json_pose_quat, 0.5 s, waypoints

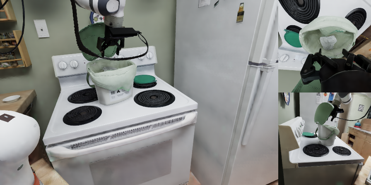R 579 203 254, 6 38 -92, -97 24 4, 87. Camera 7 -445 396, 71 57 -40, 61 -79 -6
{"arm": {"position": [0.579, 0.203, 0.254], "rotation": [0.140, -0.603, 0.774, 0.134], "gripper": 0.087}}

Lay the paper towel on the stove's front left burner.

{"arm": {"position": [0.589, 0.245, 0.145], "rotation": [0.159, -0.580, 0.788, 0.132]}}
